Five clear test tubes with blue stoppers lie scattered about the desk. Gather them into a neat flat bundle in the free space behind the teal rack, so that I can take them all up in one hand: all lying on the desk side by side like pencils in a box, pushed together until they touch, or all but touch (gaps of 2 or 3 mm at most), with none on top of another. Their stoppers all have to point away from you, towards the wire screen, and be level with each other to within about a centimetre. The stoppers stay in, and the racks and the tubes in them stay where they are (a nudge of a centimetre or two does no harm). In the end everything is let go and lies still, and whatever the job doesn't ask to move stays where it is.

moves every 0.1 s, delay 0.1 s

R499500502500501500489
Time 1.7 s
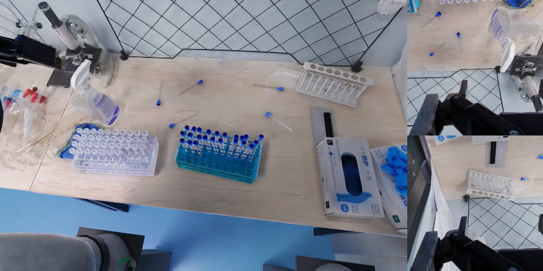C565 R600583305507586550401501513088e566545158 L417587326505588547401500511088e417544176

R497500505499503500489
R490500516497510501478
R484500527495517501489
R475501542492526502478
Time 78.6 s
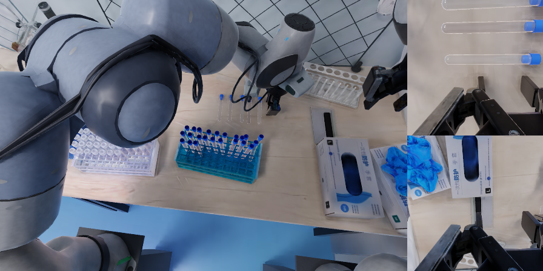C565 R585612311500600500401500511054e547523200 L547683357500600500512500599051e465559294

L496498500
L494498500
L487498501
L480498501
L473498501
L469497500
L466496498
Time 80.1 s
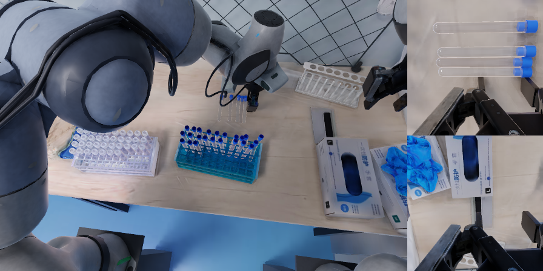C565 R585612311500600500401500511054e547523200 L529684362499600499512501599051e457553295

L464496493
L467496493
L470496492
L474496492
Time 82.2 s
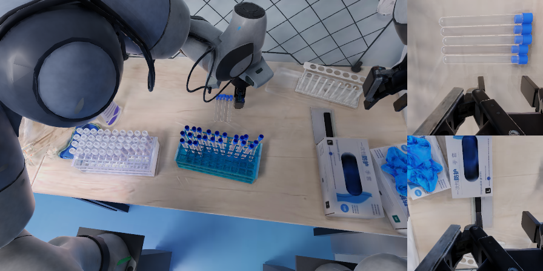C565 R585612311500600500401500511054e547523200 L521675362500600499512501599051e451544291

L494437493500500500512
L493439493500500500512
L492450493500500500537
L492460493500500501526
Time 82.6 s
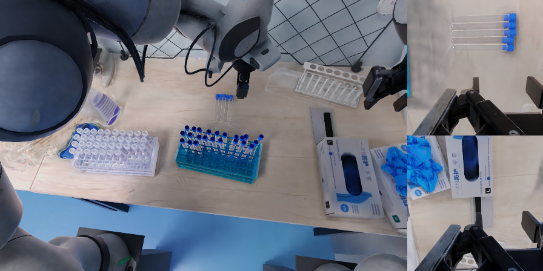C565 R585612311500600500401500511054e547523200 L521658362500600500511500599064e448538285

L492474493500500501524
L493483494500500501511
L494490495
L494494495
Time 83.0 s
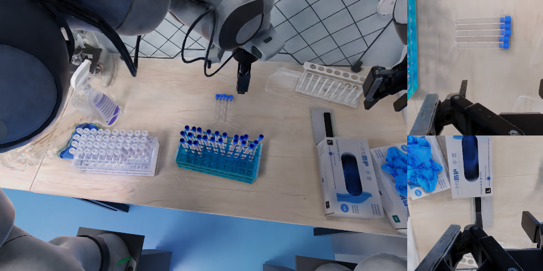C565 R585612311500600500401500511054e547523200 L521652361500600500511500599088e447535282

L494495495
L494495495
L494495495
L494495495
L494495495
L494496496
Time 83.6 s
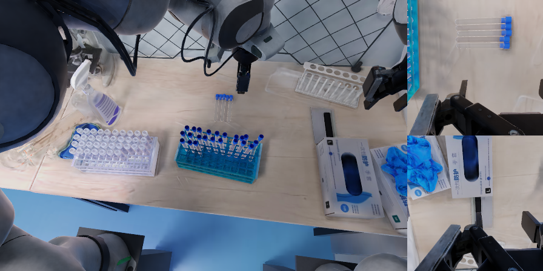C565 R585612311500600500401500511054e547523200 L520651361500600500511500599088e446535282

L495498496
L496499496
L497500496
L497500497
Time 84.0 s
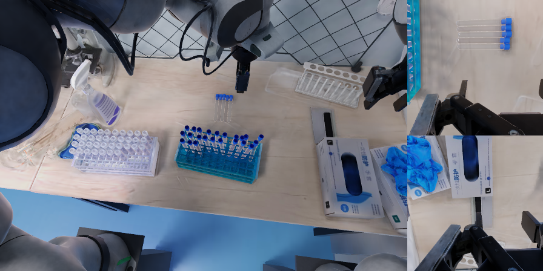C565 R585612311500600500401500511054e547523200 L520651361500600500511500599088e446534282

L498500498
L498500499
L498500499
hold
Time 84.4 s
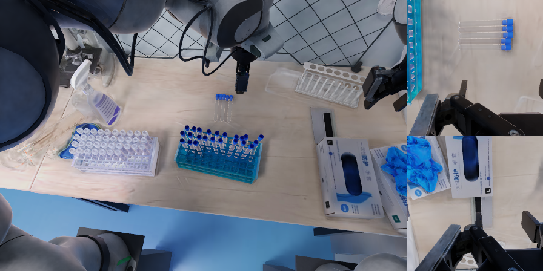C565 R585612311500600500401500511054e547523200 L519651360499600500511501599088e446534281

hold
hold
hold
hold
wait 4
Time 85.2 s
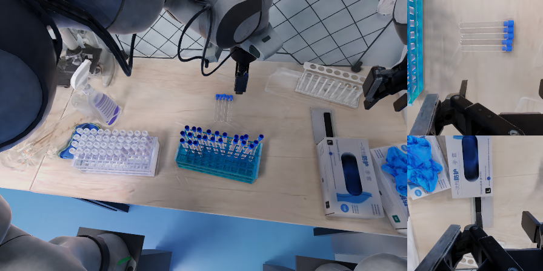C565 R585612311500600500401500511054e547523200 L519650360499600500511500599088e446534281

hold
hold
hold
hold
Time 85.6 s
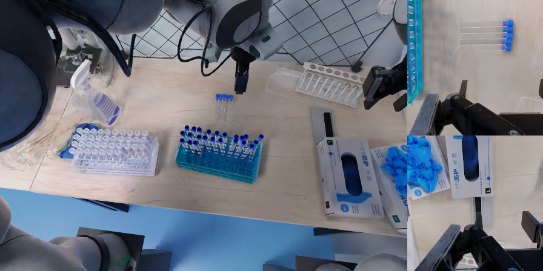C565 R585612311500600500401500511054e547523200 L519651360499600500511500599088e446534281

done
